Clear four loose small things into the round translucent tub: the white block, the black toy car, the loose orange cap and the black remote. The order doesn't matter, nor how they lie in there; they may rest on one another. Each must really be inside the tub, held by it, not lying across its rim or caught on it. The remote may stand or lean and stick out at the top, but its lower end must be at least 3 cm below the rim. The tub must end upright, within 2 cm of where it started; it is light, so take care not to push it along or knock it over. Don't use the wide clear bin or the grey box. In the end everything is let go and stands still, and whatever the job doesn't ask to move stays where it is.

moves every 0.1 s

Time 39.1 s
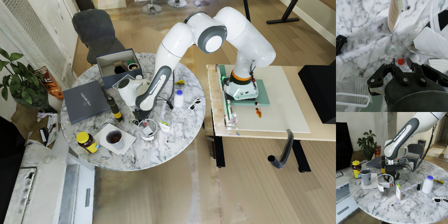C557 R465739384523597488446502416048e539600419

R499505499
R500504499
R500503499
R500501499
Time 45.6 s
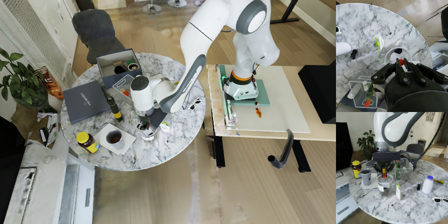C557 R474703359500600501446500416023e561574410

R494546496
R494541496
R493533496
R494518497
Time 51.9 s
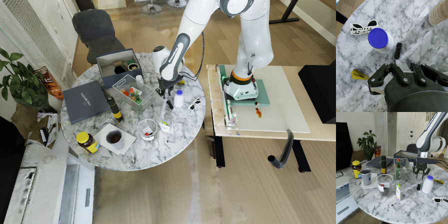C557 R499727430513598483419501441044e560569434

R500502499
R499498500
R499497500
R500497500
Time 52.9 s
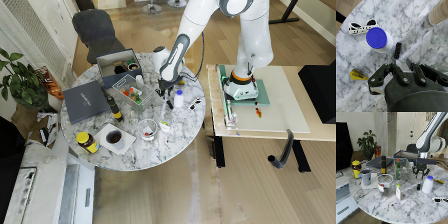C557 R499727429512598483419500441044e559570434

hold
R502500500
R502500500
R502500500
R502500500
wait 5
R501513500
R502528499
R502540498
R499550499
R497547500
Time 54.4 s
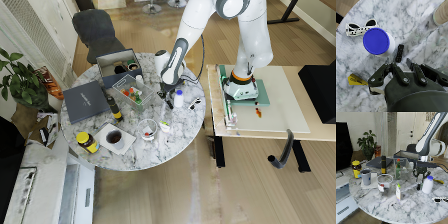C557 R502734428513598483419501441044e556572434

R494540500
R495526501
R497516502
R497510502
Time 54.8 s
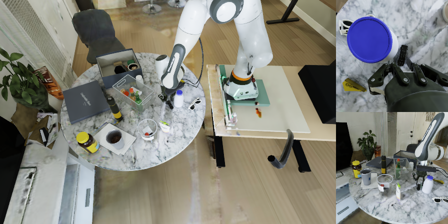C557 R503740428514598483419501441044e552577434

R496507502
R496507502
R496507502
R496507501
R496507501
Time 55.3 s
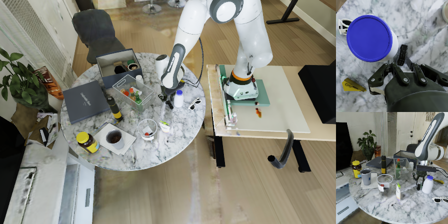C557 R503740428513598483419501441044e551577434

R497507501
R498507501
R498506501
R497504500
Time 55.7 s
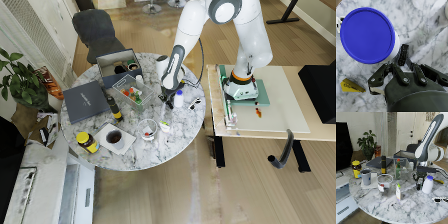C557 R503741429513598483419500441044e551578434

R497502500
R497500499
R498499500
hold
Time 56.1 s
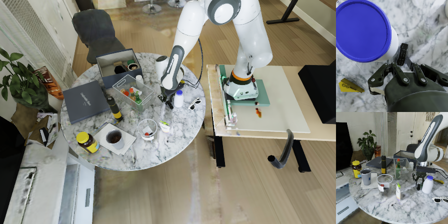C557 R502742429512598483419500441044e550578434

hold
hold
hold
R501499500500500499460
R501499499500500499460
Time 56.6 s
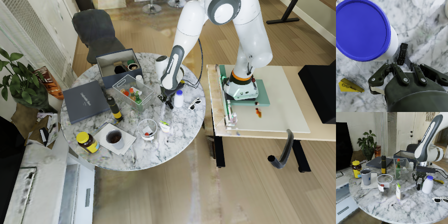C557 R502742429512598483419500441036e550578434

R501499499500500499460
R501499499500500499469
R501499499500500499473
R501499500500500499473
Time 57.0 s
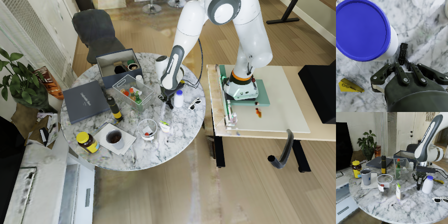C557 R502742429512598483419500441027e550578434

R501499500500500499473
hold
hold
hold
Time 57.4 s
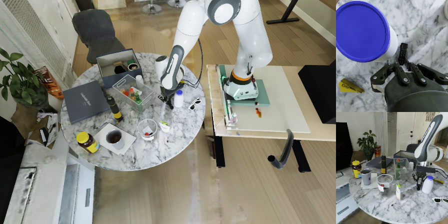C557 R502742428513598483419500441027e550578434

hold
R498487502
R496474502
R491447498
R488423494
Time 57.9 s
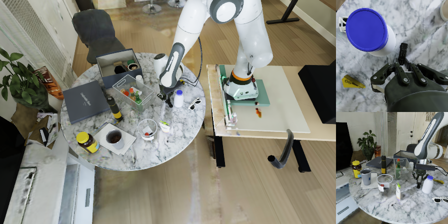C557 R500736429514598483420501441027e554575434

R486406483502500502490
R487398474503500503490
R487403460505500505490
R488413450507500506490
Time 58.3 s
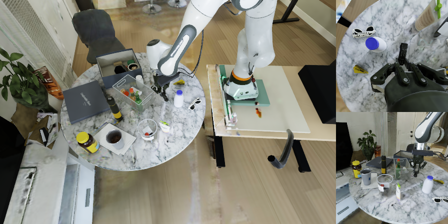C557 R492709421511598486420501440027e569563431

R484434437509501507490
R478453428511501508490
R471473421511501508490
R465488416511501508490
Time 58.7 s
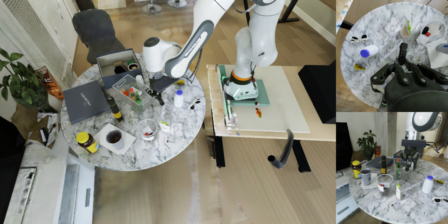C557 R485692400503600497420500440027e577559427

R461500414510501507490
R457507413510501507490
R458518422508501505490
R461525430507500504490
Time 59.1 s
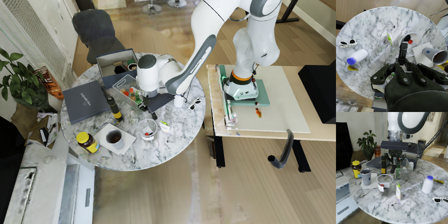C557 R476691376495600506420500440027e571564417

R470530451504500502490
R477532468
R484524483
R489515491
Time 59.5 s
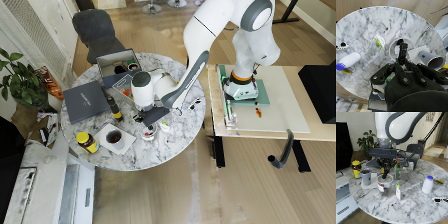C557 R471698367495599509420501441027e564571410

R493506493
R495502494
R497501495
R498502496
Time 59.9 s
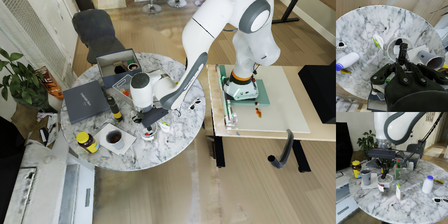C557 R470699366494599509420501441027e563572409

R499503496
R500503497
R500503497
R500502498
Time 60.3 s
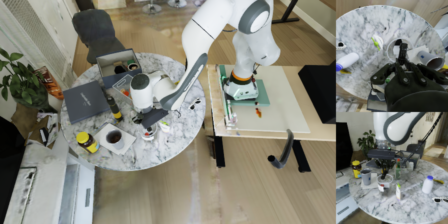C557 R470700366494599509420501440027e563573409

hold
hold
hold
hold
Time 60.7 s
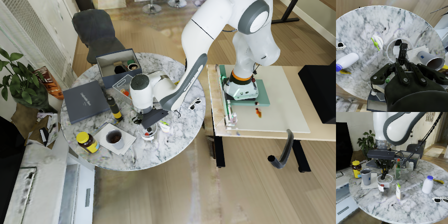C557 R469700365494599509420501441027e563573409

hold
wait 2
R495510499
R490520499
R489534498
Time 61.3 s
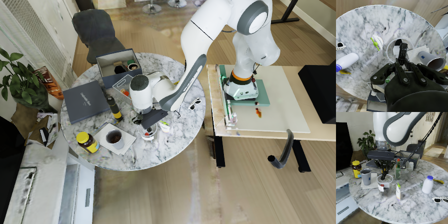C557 R469702366495599509419501441027e561575409

R489544497
R491541497
R492534497
R494519497
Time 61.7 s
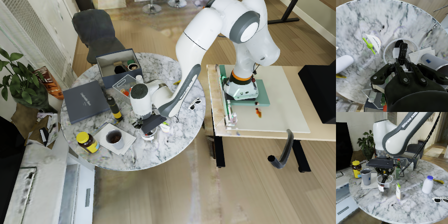C557 R468714366496599509420502441027e557580406

R495508498
R496501498499500502514
R496498498499500502512
R497499499499500501512
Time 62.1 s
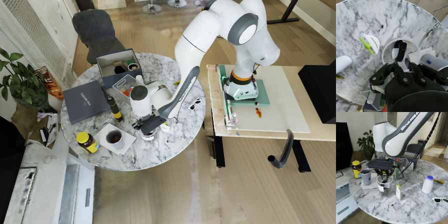C557 R467715365495599509420502440034e556581406

R498499499499500501505
hold
hold
hold
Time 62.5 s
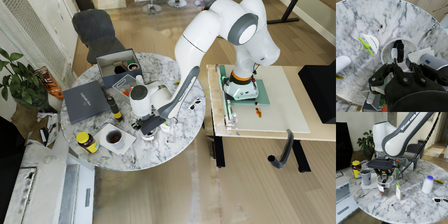C557 R467715365494599509420501440039e556581406

hold
hold
hold
R501501501
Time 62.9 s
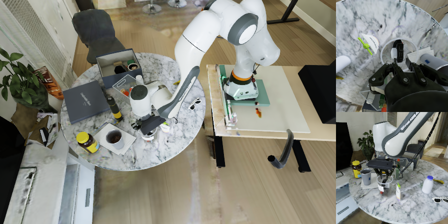C557 R466714365494599509420500440039e556581406

R505501503
R508501505
R508500504
R506499504
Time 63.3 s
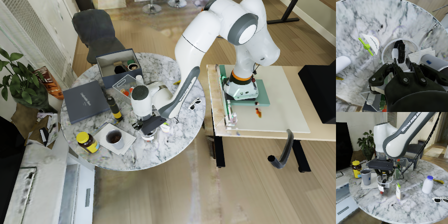C557 R467716365494599508420500440039e556581406

R505496503
R504495502
R503495502
R503495502
R503495502
R503495502
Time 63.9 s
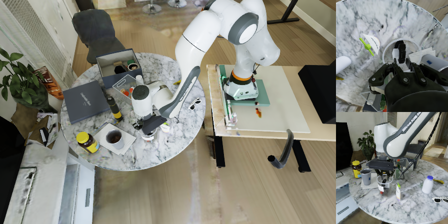C557 R468715366494599508420500440039e556581406

R503496501
R502498501
hold
hold
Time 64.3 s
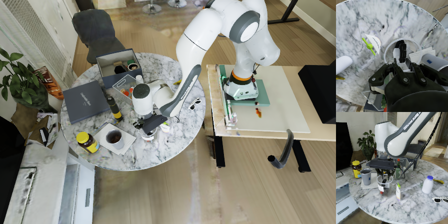C557 R468714366494599508420500441039e557580406

hold
R499501499
R499501499
R499501499
R499501499
R499501499
R499501499
R499501499
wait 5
R500487500
R501472501
R507445503501500500508
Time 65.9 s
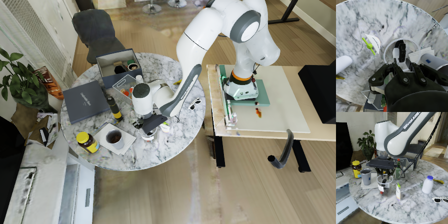C557 R468713366494599508420500440039e557579406

R514421507501500499508
R530417515501500499538
R544424522501500498532
R550446526501501498538
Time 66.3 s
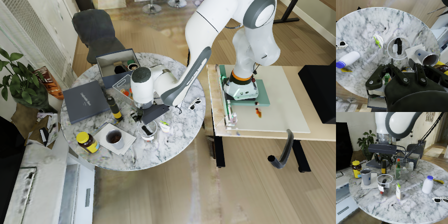C557 R471691367492599507420498440063e567568412

R549465526502500498529
R537482521502500498521
R525492515502500498512
R515496511
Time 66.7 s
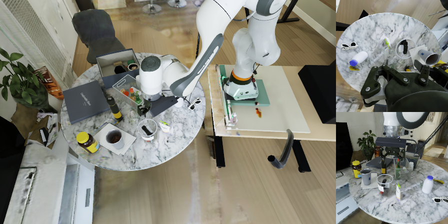C557 R479685371493600507420499440088e575562417

R509497508
R507497507
R506496506
R505496506
